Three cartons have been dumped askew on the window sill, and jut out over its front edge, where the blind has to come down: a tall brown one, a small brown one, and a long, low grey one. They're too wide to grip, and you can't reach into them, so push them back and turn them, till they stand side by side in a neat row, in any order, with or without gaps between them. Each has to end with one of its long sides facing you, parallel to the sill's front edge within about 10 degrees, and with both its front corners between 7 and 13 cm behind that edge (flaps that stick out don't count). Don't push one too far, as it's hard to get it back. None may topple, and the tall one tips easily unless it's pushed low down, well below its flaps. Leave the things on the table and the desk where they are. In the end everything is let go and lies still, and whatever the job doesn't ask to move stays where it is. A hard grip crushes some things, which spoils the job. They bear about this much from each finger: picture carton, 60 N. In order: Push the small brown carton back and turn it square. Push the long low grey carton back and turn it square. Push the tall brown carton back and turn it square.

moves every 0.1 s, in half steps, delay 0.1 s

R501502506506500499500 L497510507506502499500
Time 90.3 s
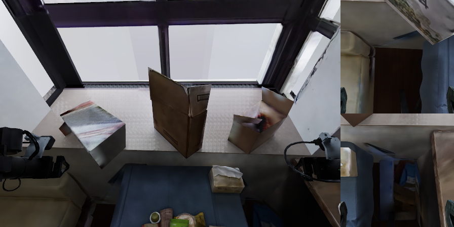C544 R613636318499587549600502498098 L389636328502588548600498499098

R500506510514500499500 L496520513510504498500
R502512528530500498500 L495540525526508497500
R497516537545500499500 L490552533540512494500
R493526548547500501500 L492564532544516493500
R490536553546500503500 L497570535545522491500
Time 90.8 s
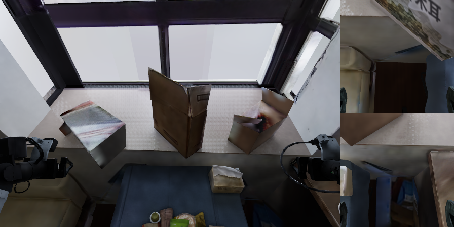C544 R614640326502573568600499498098 L385647337503576565600498497098

R490544561542500504500 L504570538543524489500
R486550564538500505500 L507568537543526489500
R479548569534498505500 L514558538541524490500
R478548572534500505500 L516552538539524490500
R475550577527500505500 L518544537535522489500
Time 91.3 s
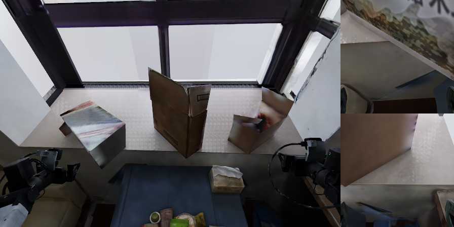C544 R613648343502545589600498498098 L383660348513550586599500485098

R473562577519502504500 L518550537528520488500
R478550562511504504500 L518544527516514489500
R485536546507504503500 L516532519508510488500
R493516526505504503500 L512512510504506489500
R496506513 L511502504502506491500
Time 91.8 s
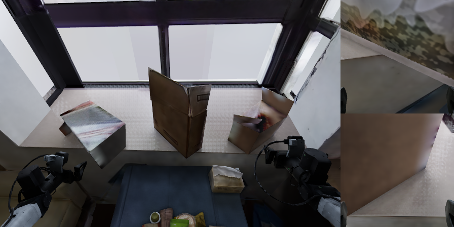C544 R609658356502535594600500498098 L384668354520537591598500478098

R497502505 L508498500503504493500
R496500503 L508496500503504495500
R495500503 L508498500501504496500
R496500503 L506498499
L504498499
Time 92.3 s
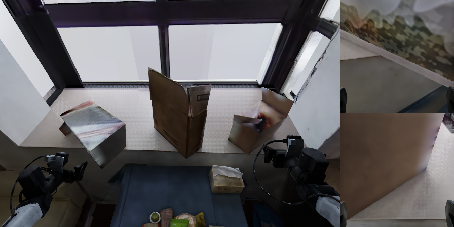C544 R609658356502535594600500498098 L385668354522536591597498477098

L504498501
hold
hold
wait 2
R493500507 L505498507
R486500513 L511498514
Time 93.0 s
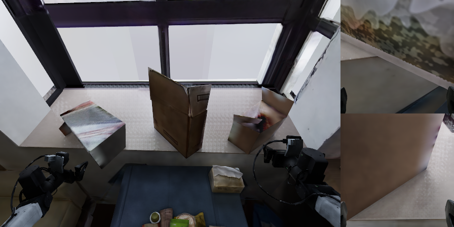C544 R609658356502535594600501497098 L386668354523536590597497476098

R471498528 L522498530
R460492543502502500500 L528496547500494502500
R452480557504504499500 L531492561500488502500
R454466564508508498500 L525480573503484504500
R456460566508510500500 L520472578505480503500
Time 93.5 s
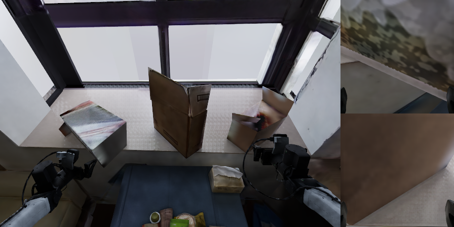C544 R599663363501539592600500499098 L396672361527538589596495473098

R456464566508510500500 L518472580507478503500
R458466567508510500500 L517474582507478503500
R459470569508508500500 L515474583505478503500
R464470573506508501500 L511472585505478503500
R468470574506506501500 L509470586507478503500
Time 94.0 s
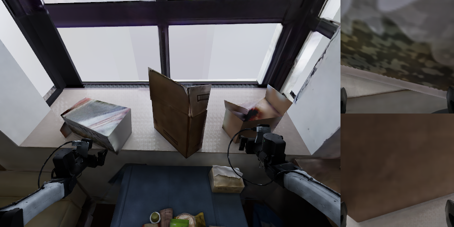C544 R588662376503537593600499497098 L404672376522539590597496478098

R477470566506506501500 L507472586507480503500
R483474556504504501500 L507474586507480503500
R490478543 L505474587507484503500
R494476532 L503474585507486503500
R500478520 L497478576505488503500
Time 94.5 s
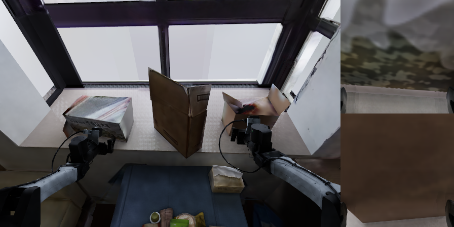C544 R583661386504537593600499496098 L409671391517538591598496483098

R501478514 L495480566505488503500
R502478512 L494480550505490503500
R502478510 L493478538505492503500
R502478510 L493478526503494504500
R502480508 L494480520505494503500
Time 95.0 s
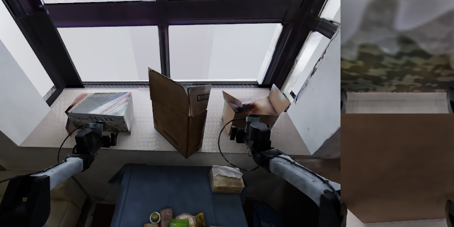C544 R583660387505536593600499495098 L409672399515538591599497485098

R501488506 L495480517505494503500
R500496502 L495480515505494503500
R500500502 L495480515505494503500
L493480516505494503500
L495482513504496501500
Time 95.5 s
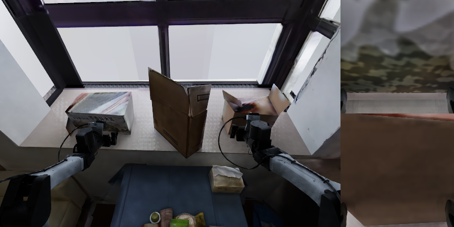C544 R583658388505535593600500495098 L409671400514538592599497486098

L494486509
L497492505
L498496500
hold
hold
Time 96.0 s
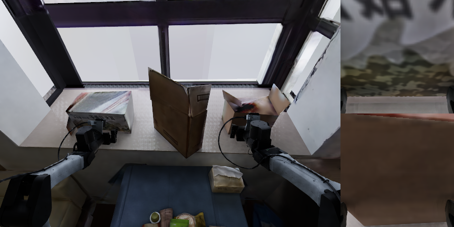C544 R583658388505535593600500494098 L409669401513536592599498487098

R489500486 L497498486
R476500472 L496494472
R444504436 L494486432
R421506400 L494476391
R404498377 L495452373
R403486373507506503500 L494438371
R406490378507508503500 L495456395
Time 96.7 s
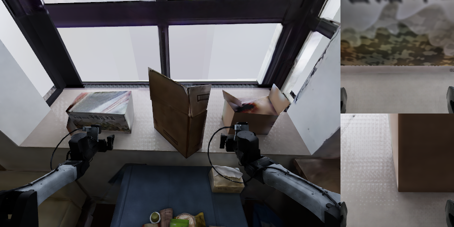C544 R563660372501536593600499500098 L408663384512536592599498488098

R409502382504510501500 L496476419
R409510390502512500500 L498500449
R407510394502514502500 L500516467
R402508409505514503500 L500518478
R393506426505516505500 L500518478
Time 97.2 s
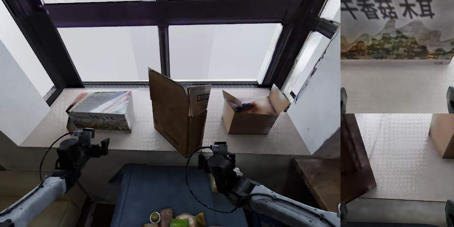C544 R536662349500537593600496502098 L408658376512534593599498488098

R380508453505514505500 L500518478
R373510468507514507500 L500518480
R369512500508512509500 L501510485
R370516522507512507500 L500502492
R387518557507510507500 L499500494
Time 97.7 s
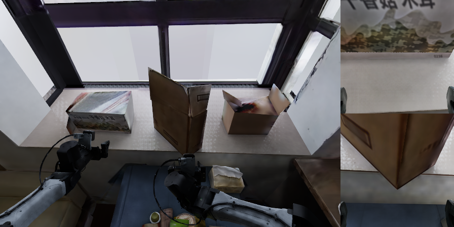C544 R505666344502536593600496499098 L407660374512536592599498488098

R402520579505508505500
R439514573504506501500
R469510559
R500504541
R511500526
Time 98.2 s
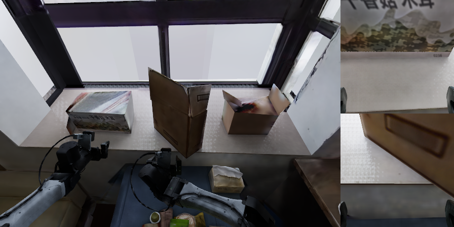C544 R488670355503534594600500497098 L407660374512536592599498488098

R511502514
R508504511
R510508508
R510510508
R510510508
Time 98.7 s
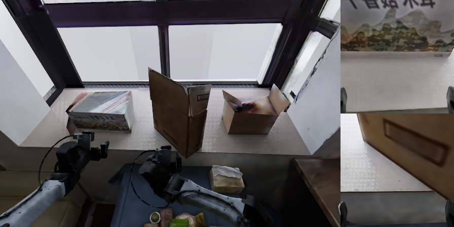C544 R488669356503533594600500497098 L407660374512536592599498488098

R507510507
R505508503
R502506500
hold
hold
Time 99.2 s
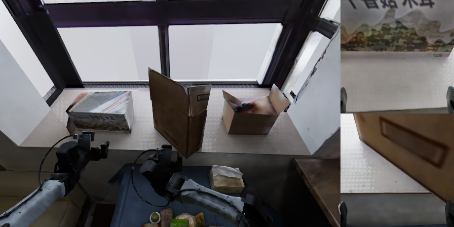C544 R489670357504534594600498496098 L407660374513536592599498487098

R509502502
R516502507
R535504522
R551494533
R565478540501502504500
R569454541504502507500
R570438545506504509500
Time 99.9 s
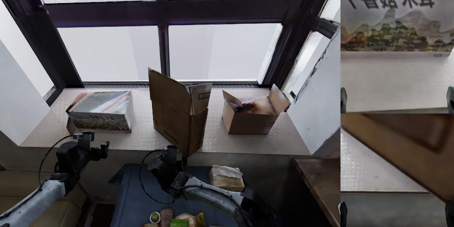C544 R498678363506536593600495496098 L407660374513536592599498487098

R573442551505504507500
R574448553505506505500
R570454553505504505500
R564456554505504505500
R562456555505502505500
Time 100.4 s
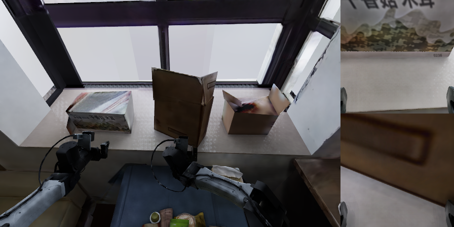C544 R511676375509536593600495492098 L407660374513536592599498487098

R557456558505502507500
R553456559505500507500
R540458555505498507500
R529456553507498507500
R513458542507498507500
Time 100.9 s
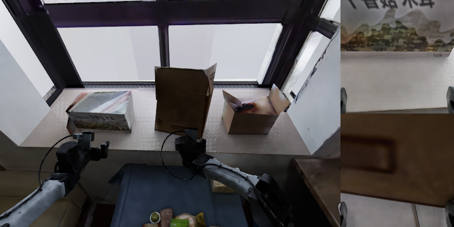C544 R522674386511537592599496490098 L407660374513536592599498487098

R504468532507498505500
R497478517505496505500
R494484511503496504500
R494484509503498505500
R494484509503498505500
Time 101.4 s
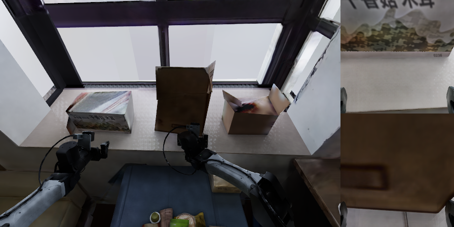C544 R523672389511536593599496490098 L407660374513536592599498487098

R493484507503498505500
R495484507503498505500
R495486507
R497490505
R498492502
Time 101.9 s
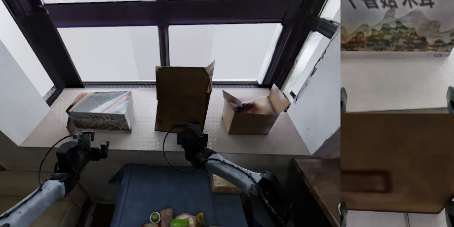C544 R522671390509535593600498491098 L407660374513536592599498487098

R500498500
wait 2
R500496488
R497494476
R496486438
R496476399
R494448369
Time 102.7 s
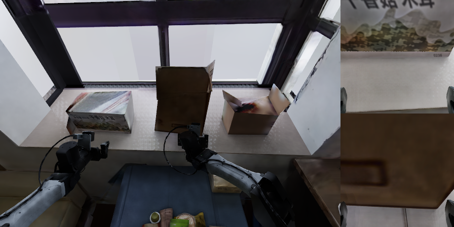C544 R524675385510538592599495491098 L407660374513536592599498487098

R485412356509502506500
R492410381511504506500
R507432411509506504500
R518466447504508501500
R520490465502508498500
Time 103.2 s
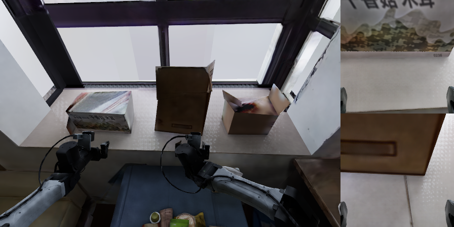C544 R520662366507535594600500492098 L407660374513536592599498487098

R515494474
R511492475
R509492476
R509492476
R506488478
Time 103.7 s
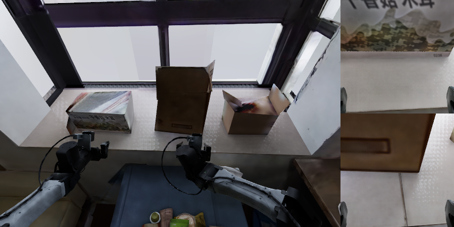C544 R521663365510535593600498490098 L407660374513536592599498487098

R504484487
R505488495
hold
R502506500
R498506500
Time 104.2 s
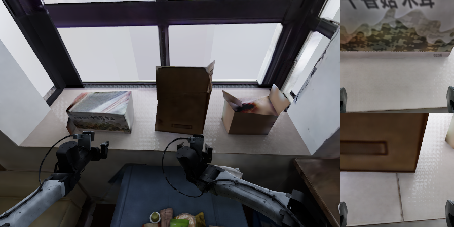C544 R522661363510534594599499490098 L407660374513536592599498487098

R498504500
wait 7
L517504505500506500500
L534506507500512500500
L578512513500526500500
L618518519500538500500
L649522523500546502500
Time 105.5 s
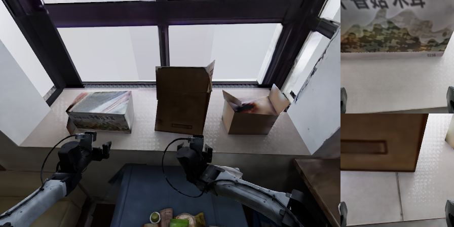C544 R522661363510534594599499490098 L415662374521537591598497479098

L657510530502546502500
L658494538506542501500
L658488544508540498500
L655492550506536499500
L652496555506534499500
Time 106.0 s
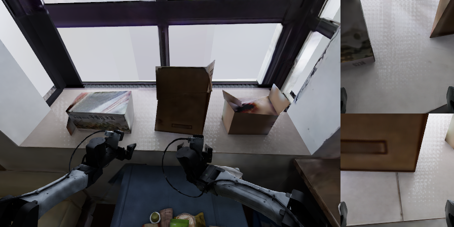C544 R522661363510534594599499490098 L446667380544538581588496453098

L645498561506530499500
L639504564504526501500
L625506563504522501500
L614506561504518499500
L592504551504514499500
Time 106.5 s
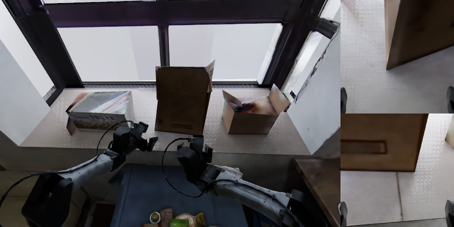C544 R522661363510534594599499490098 L472669392556538574580497440098

L578502545504512499500
L557502531504508499500
L546500523504506499500
L533502512502506502500
L526500509
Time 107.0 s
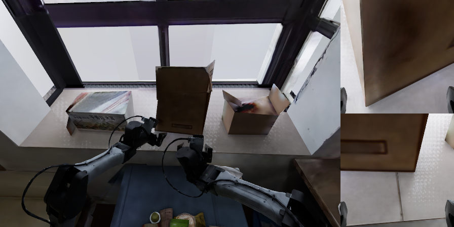C544 R522661363510534594599499490098 L480669398559537572578497438098

L524502505
L524502505
L524504505
L524504505
L519504502
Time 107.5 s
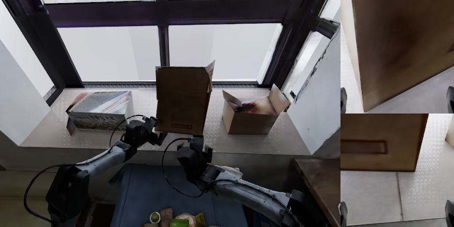C544 R521661363510534594599499490098 L481669399559537572578497437098

L512502500
L504498501
hold
hold
hold
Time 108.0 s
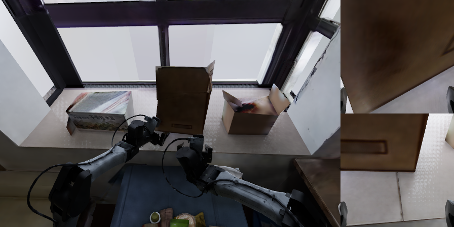C544 R521661363510534594599499490098 L483669399560536571577498436098

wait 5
L502500500
L506500499
L513500495
L521500492
L522500487
L516500487
L506500491
